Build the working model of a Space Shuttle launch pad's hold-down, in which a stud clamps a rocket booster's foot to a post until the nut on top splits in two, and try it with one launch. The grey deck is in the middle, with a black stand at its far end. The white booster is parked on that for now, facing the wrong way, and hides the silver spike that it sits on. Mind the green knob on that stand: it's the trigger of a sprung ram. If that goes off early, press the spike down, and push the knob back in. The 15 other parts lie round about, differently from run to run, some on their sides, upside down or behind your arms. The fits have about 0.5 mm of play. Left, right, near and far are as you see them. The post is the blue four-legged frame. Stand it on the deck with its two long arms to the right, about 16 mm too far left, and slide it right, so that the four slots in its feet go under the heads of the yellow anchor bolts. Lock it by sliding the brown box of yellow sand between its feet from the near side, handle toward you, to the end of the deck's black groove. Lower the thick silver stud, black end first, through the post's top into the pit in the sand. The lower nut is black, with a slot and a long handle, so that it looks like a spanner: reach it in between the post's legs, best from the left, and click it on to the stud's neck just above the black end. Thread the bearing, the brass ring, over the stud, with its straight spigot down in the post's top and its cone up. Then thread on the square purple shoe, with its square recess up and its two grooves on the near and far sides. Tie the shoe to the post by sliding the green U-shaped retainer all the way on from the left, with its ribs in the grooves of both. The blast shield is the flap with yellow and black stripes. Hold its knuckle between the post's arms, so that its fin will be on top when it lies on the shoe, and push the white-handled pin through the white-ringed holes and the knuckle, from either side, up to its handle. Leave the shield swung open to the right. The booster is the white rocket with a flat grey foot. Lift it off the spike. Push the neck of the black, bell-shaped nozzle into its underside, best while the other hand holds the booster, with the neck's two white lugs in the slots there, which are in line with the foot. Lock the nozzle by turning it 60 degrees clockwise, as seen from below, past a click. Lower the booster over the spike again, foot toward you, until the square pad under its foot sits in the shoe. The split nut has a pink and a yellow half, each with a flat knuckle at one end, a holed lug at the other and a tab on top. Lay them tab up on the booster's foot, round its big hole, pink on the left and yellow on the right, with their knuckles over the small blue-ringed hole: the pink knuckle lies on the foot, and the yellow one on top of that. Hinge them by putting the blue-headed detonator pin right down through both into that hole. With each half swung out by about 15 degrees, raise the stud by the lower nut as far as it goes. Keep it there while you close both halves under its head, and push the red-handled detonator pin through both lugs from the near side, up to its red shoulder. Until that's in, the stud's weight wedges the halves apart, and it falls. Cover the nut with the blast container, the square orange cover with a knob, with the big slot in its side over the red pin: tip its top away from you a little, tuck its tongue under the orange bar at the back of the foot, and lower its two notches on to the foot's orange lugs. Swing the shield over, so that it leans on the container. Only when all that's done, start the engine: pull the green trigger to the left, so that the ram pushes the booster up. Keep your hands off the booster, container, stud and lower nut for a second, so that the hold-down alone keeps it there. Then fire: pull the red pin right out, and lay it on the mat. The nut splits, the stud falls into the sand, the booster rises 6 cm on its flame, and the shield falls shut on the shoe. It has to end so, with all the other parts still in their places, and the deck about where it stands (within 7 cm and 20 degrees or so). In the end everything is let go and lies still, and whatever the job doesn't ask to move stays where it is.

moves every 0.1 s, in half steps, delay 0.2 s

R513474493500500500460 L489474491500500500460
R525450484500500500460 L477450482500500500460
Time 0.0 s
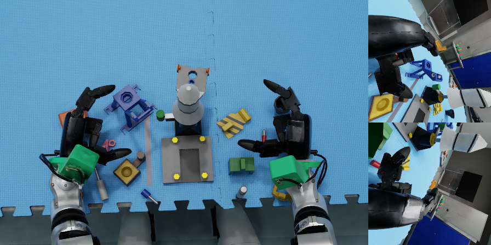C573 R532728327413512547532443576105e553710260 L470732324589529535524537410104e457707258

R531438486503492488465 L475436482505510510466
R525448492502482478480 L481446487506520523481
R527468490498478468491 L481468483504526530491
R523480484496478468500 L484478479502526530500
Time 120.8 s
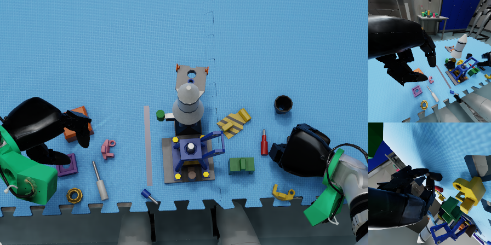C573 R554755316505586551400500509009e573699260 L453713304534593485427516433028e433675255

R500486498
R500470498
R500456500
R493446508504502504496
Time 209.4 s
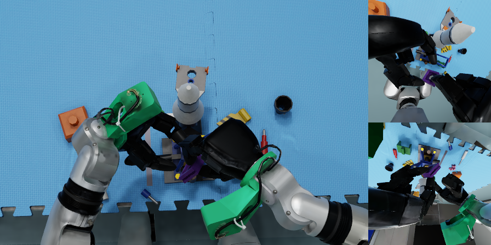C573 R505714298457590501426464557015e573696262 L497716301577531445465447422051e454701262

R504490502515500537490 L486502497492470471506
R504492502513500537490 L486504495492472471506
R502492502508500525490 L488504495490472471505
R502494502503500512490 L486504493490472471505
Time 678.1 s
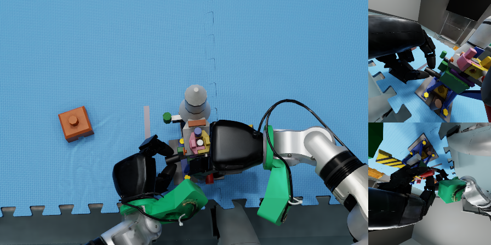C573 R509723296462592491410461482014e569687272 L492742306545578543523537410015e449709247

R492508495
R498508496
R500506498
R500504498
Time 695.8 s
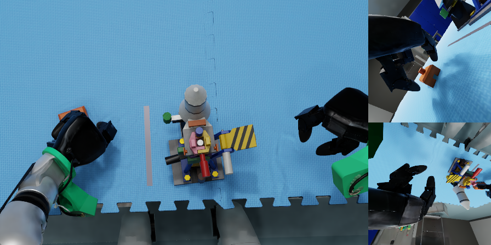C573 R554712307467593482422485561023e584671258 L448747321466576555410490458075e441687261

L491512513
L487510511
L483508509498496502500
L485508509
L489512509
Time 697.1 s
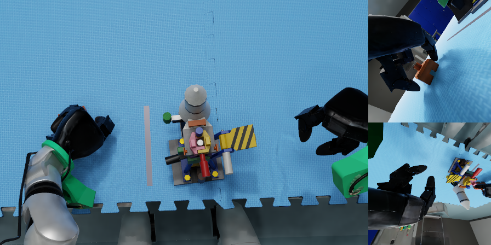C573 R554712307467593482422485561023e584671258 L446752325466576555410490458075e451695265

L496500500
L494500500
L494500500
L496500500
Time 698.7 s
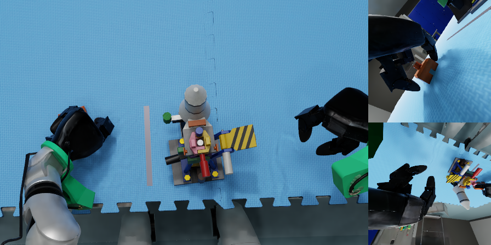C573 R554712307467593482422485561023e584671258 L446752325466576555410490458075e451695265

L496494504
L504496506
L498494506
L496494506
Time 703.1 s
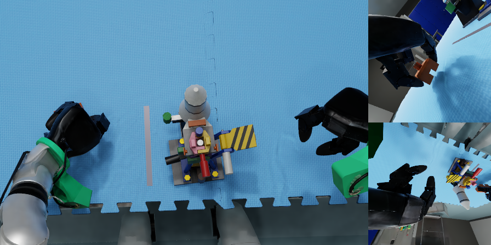C573 R554712307468593482422485561023e584671258 L445745324465576554410489458056e442686263

L498494506
L496492506
L498492506
L498494506
L498494506
L498492506
L498494504
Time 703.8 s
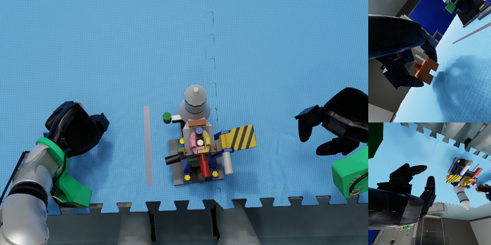C573 R554712307468593482422485561023e584671258 L445745325465576554410489458056e442686263

L500494504
L498494506
L498494506
L496492506
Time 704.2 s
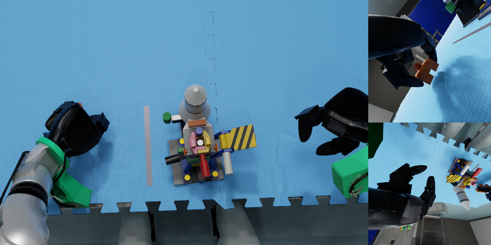C573 R554712307468593482422485561023e584671258 L445745324465576554410489458056e442686263

L498494504
L498494504
L498492506
L498492506
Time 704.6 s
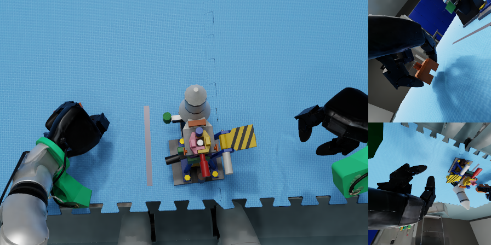C573 R554712307468593482422485561023e584671258 L445745324465576554410489458056e442686263

L517474485502500500490
L535456464500502500490
L564436451500506498490
L588434448498510496490
L604432450496512494490
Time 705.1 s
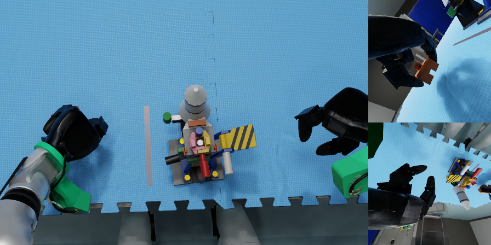C573 R554712307468593482422485561023e584671258 L446741320463576553411487457056e437681260

L600430453496510496490
L603430460496512496490
L603430462496512498490
L605430466496512498490
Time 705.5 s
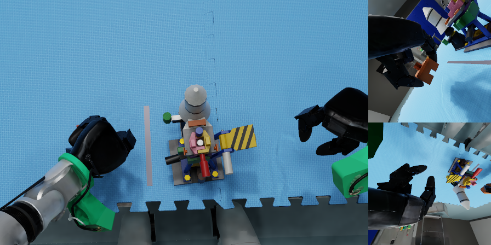C573 R554712307468593482422485561023e584671258 L462730311467579552408487462056e433673255

L605432468496510496490
L596442477494508496490
L587448484494508496490
L575456490494506496490e526506534
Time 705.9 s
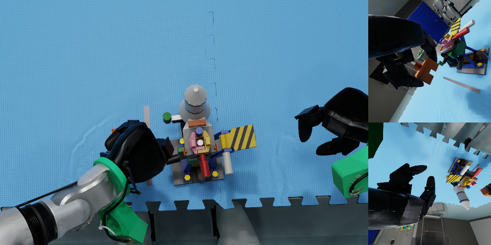C573 R554712307468593482422485561023e584671258 L479718306471580552406486470056e435669258

L572456497496506496490e530508534
L574456502498506494490
L566460505498506496490
L538472505
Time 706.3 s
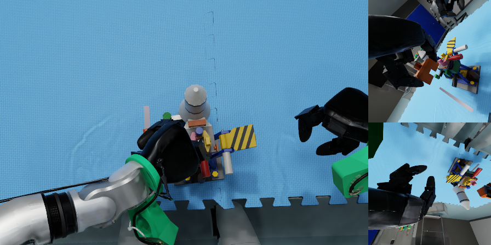C573 R554712307468593482422485561023e584671258 L493712304474583550404486475056e439670264

L529476510
L531480512500502498490
L537478515
L529480514
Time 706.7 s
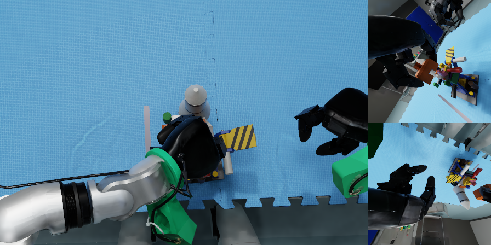C573 R554712307468593482422485561023e584671258 L500709304476583549404485477056e444669268

L523484508500502496490
L518490507
L516496507
L515500509
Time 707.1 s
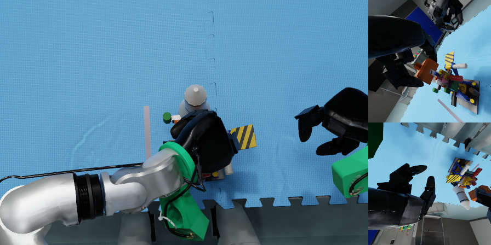C573 R554712307468593482422485561023e584671258 L505707306476584549404485478056e448669271

L513504509
L514506507
L510500507
L506494506
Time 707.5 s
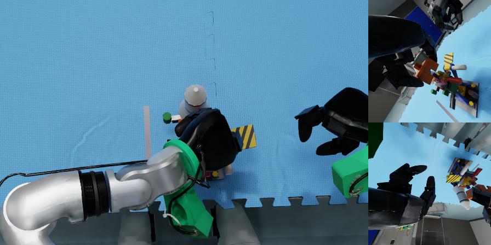C573 R554712307468593482422485561023e584671258 L506709307477585548403485479056e450670272

L506490504
L506490502
L506492502
L506492502
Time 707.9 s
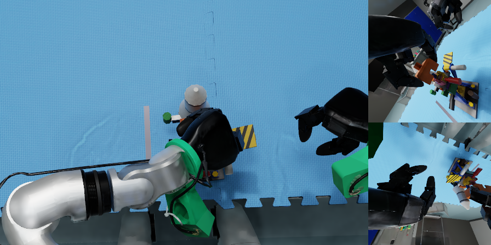C573 R554712307468593482422485561023e584671258 L507710307477585548403485478056e450670273

L506490502
L506492502
L506492502
L506490502
L506490502
L506490502
L506492502
L506496502
L508502505
L510506505504502496490
L510504505506502496490
L508500505506502496490
L508494503504502496490
L506492502
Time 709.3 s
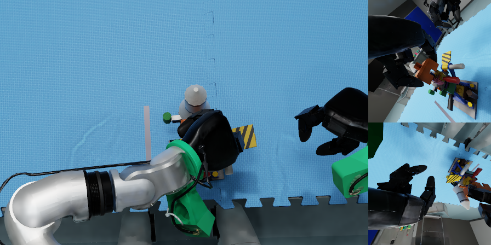C573 R554712307468593482422485561023e584671258 L507712308477584549403486479056e451672273

L506492502
L506492502
L506492500
L506492500
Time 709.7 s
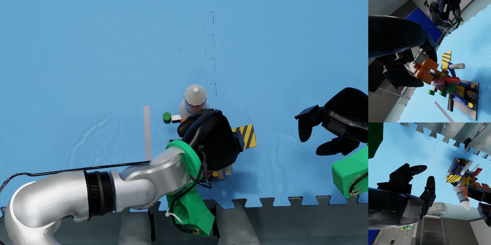C573 R554712307468593482422485561023e584671258 L507712308477584549403486479056e451672273

L506492500
L506492500
L506492500
L506492500
L506492500
L506494500
L504496500
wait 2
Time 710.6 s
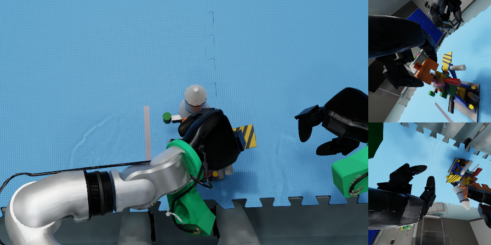C573 R554712307468593482422485561023e584671258 L508711308478584550403487479056e451673273

hold
Le496530496
Le495560490
L502492504e499576486
L501484508508500501490e507574484
L497486508506500500490e515572483
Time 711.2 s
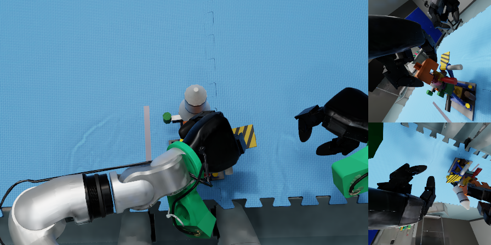C573 R554712307468593482422485561023e584671258 L508713307479585548403488479056e450679272

L497486510506498500490e517560483
L495488508
L495488508
L498496500
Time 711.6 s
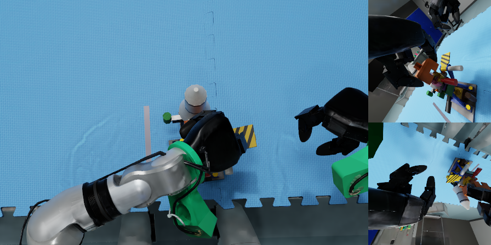C573 R554712307468593482422485561023e584671258 L508712308479585549403488479056e452691269

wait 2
L502500496
L502500496
L502500496
L502500496
L502500496
L502502496
hold
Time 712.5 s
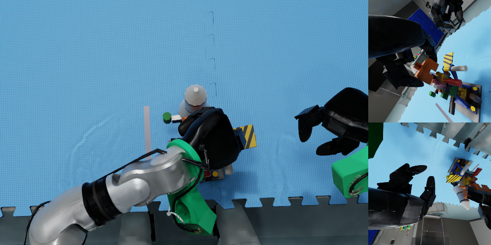C573 R554712307468593482422485561023e584671258 L508711308478583550403488478056e453692268

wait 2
L500504498
L500506496
L500508496
L500508496
L498512498
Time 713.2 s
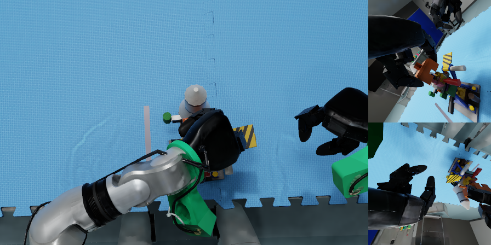C573 R554712307468593482422485561023e584671258 L508712308478584550403488478056e453692268

L500516500
L500510502
L500512502
L500518500
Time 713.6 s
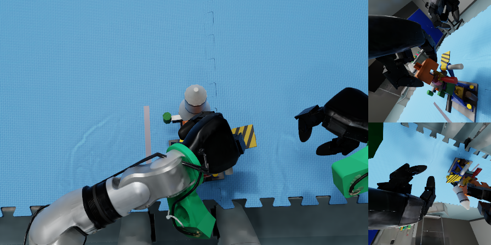C573 R554712307468593482422485561023e584671258 L508713307479584550403488479056e452693267

L500518498
L500522496
L498524496
L500512500
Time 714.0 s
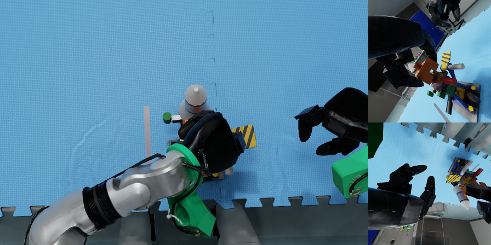C573 R554712307468593482422485561023e584671258 L508715308479583551403489478056e452694267

L500506502
L502504500
L502502500
hold
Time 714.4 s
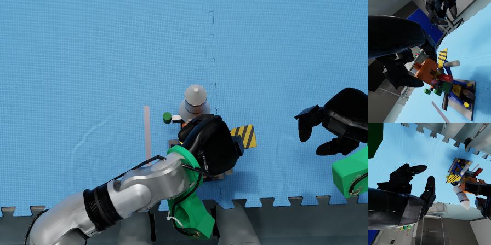C573 R554712307468593482422485561023e584671258 L508717307478584550403488478056e452695266

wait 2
L500504500498500500490
L498504498498502498490
L498508498
L500510496
L502510498
L500512500
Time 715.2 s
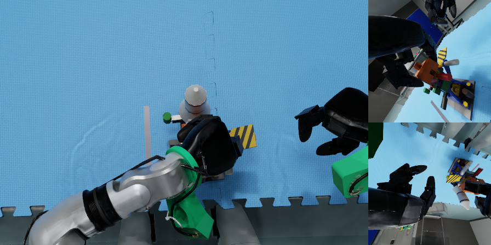C573 R554712307468593482422485561023e584671258 L508718307479584550403489479056e452695266

L500512500
L502510500
L502508500
L500510500
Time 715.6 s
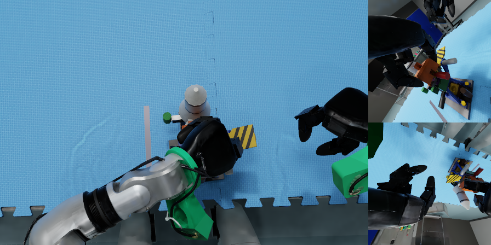C573 R554712307468593482422485561023e584671258 L508720307480584550403489479056e452696265

L500506500
hold
hold
hold
